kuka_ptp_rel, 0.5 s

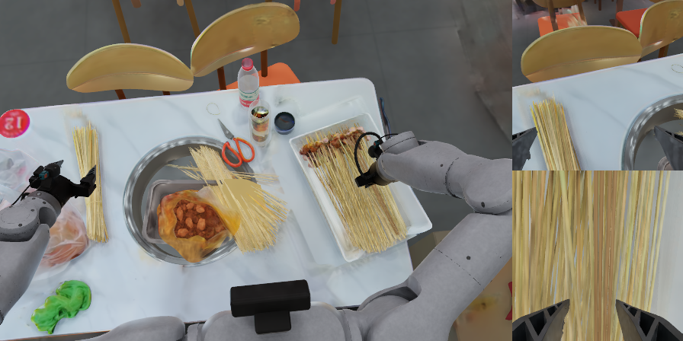R joints 24 -43 -73 -93 120 30 -4, 400 -328 78, 12 4 -99, 28 -96 -1, 32. L joints 76 11 -44 -100 -88 1 -10, 457 430 233, 79 -20 -58, -25 -97 -2, 83. Camera 9 17 1285, 35 -2 -94, -10 -100 -1

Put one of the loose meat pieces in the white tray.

R: PTP_REL {A1 4.87, A2 -1.77, A3 2.23, A4 -9.44, A5 8.54, A6 0.33, A7 -9.85}
R: GRIP(33.5)
